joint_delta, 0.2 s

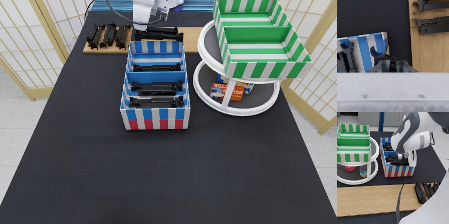R joints 7 5 -10 -141 -17 145 -32, 475 -46 172, -1 -17 -98, -100 6 0, 15. Camera 1133 71 566, -59 -3 -81, -5 100 0

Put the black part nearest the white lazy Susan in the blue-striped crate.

R489557504578522496402485
